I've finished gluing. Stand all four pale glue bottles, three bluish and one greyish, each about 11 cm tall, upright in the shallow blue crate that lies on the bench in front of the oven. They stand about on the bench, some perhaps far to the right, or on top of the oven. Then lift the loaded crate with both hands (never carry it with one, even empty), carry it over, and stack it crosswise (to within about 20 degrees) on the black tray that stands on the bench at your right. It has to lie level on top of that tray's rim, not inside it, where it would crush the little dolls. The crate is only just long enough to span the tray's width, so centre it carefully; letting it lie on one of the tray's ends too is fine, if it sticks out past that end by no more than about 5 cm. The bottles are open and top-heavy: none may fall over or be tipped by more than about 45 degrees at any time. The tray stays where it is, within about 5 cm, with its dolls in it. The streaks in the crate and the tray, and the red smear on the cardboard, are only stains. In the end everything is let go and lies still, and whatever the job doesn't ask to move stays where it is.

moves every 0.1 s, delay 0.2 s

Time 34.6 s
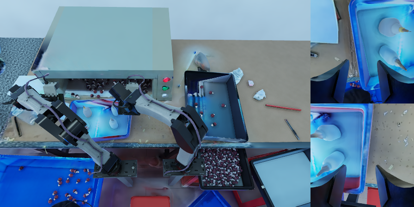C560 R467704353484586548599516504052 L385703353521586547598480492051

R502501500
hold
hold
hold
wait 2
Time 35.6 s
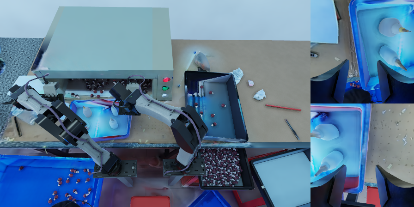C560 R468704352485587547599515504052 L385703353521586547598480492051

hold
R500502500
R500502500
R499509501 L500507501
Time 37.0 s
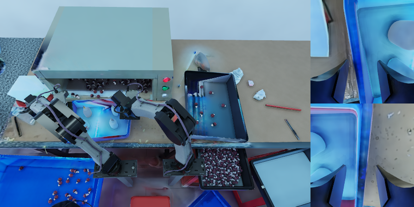C560 R466725356487587547599513504052 L387724354521586547598480493051

R498510499 L504509501
R499510497 L505508500
R500510496 L505508500
R500510496 L506508499
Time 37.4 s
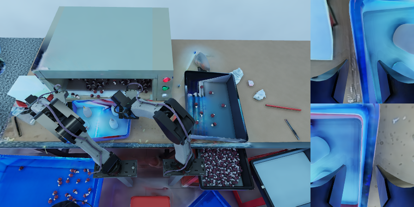C560 R464725358485586548599515504052 L386725355519585548598482493051

R501510496 L506508499
R500508497 L505507498
R499504498 L502504499
hold
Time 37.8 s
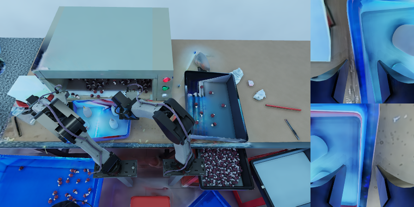C560 R465728357484587547599515505052 L387726355520585548598481494051

hold
hold
hold
hold
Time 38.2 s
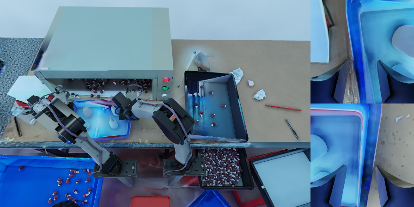C560 R464728357483587547599516506052 L387726355520585548598481495051

R501500500500500499460 L500501499499500500460
R501500500500500499460 L500500499499500500460
R500500500500500500463 L500500499499500500465
R501500500500500500486 L498500499499500501483
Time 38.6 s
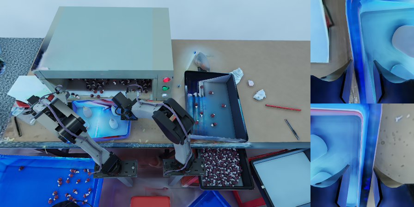C560 R465728357483587547599516506014 L388726355520585548598479495018

R500500499500499499491 L498500499500501501484
R500500499501498498491 L498500499500501501484
R500500499501498498491 L498500499
R501495499 L498496498
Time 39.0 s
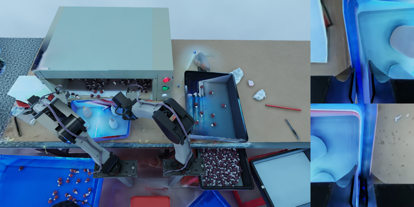C560 R465728357484587547599517504010 L388726355520585548598479495018

R502491499 L498492498
R502483498 L498484496
R502475496 L498475495
R501466495 L498467494
R501459494 L499459493
R501462496 L499461496
R501469497 L498464498503501502490
R500475498 L497467500504501503490
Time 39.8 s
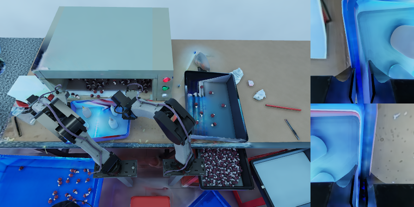C560 R465724356485588545599515504010 L388724353522587544597477496018

R499477499503499501491 L497468501505502504490
R499477500503499501492 L497468502505502504490
R500477500503499501491 L497468502506502504490
R499480500503499501492 L497471502506501504490
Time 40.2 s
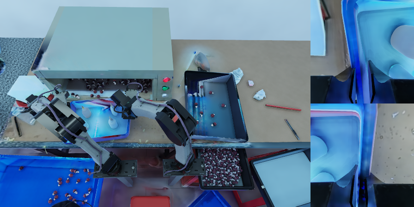C560 R465722355485588545599515504010 L388724352522587543597477497017

R499487501 L497479503505502503490
R500494501 L498490504504502502490
L499498506503502501490
R503502500 L500502505503502500490
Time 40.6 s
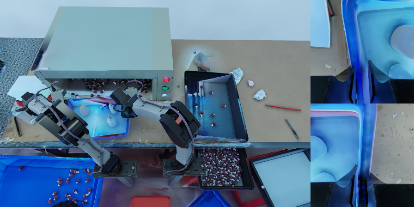C560 R464717355482586547598518505010 L387716352519587546598480497017

R503502500 L500502505502502500490
R503502500 L500502504502502500490
R503503500 L500502504502502500490
R502502500 L500502504
R502502500 L500502504
R502502500 L500502503
R502503500 L500502502
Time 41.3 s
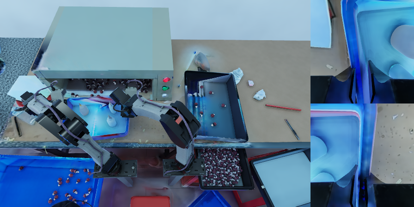C560 R464717355483586548598517505010 L388716352519587546598480496017

R502502499 L500502502
R502502499 L500502501
R501502499 L500502501
R501502499 L499502501
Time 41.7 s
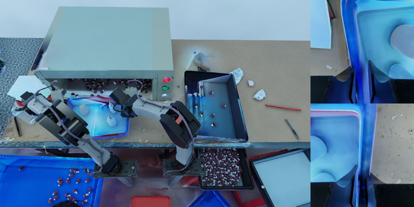C560 R464717356483586548598517505010 L388716352520586547598480495018

R501502499 L500503501
R501502499 L499502501
R501502499 L499502500
R502501498 L500500499
R503499496 L502498498
R507494493 L506494496
R511490490 L509489493
R519484486499501500492 L517483489
R525481482 L523477486499501502490
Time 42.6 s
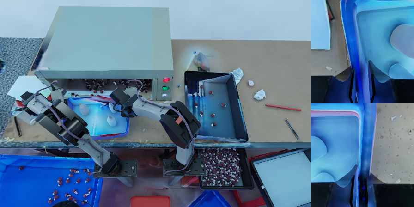C560 R465716356483586549599516505010 L388716353521585547598479495018

R533479479 L531471483499500503490
R538477479 L537468484499500503490
R547479479497501500492 L545471485499500503490
R551481480496501500492 L550474485498500503490
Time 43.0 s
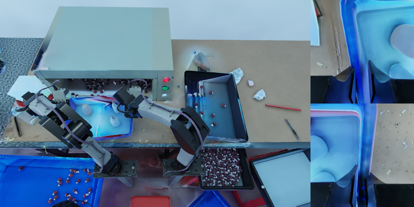C560 R473708352484585551599516504010 L397709350523585548597478492018

R556487480495500500492 L555479485497500503490
R558490482495500500492 L557482486497499503490
R559494483495500500492 L558486486496498503490
R559496483495499501492 L558490486495497503490
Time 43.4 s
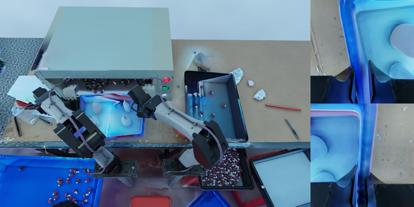C560 R491700349486584552599516501010 L415701349525583549597478488018

R559499485496499501492 L558494486495496503490
R559501487496498501492 L558497487495494503490
R560503490497497501492 L558500489496493503490
R559504493498497502492 L557501492497492504490
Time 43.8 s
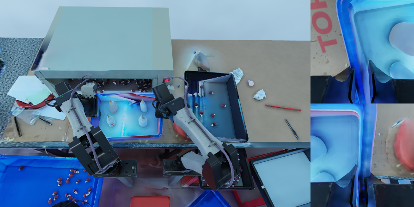C560 R513697345488586550599515497009 L436697348528584547596478482019

R559504496499496502492 L556503495497491504490
R557503499501495502492 L555503497498490504490
R557502502503494502492 L554502499500489504490
R557500506505493502492 L554501500501488504490
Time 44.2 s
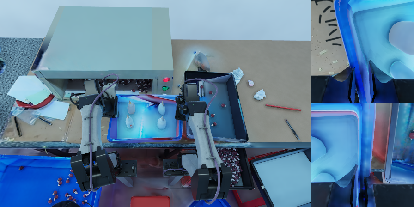C560 R536698342490589545598515492009 L459697347529586542595478478020

R557498510506492502492 L554500502502487503490
R559493514508491501492 L555499505503487502490
R562491517509492500492 L557499510505488501490
R563490518510493500492 L559497513506489502490
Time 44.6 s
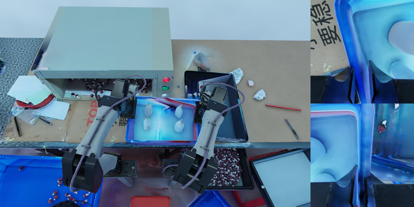C560 R556701338490591541598517488009 L480698344528588538595480478020

R564489519512493500492 L559495515507489502490
R565489519512494500492 L558494515507489503490
R564490518512495500492 L558495515507489502490
R565492518512495500492 L558497514507489502490
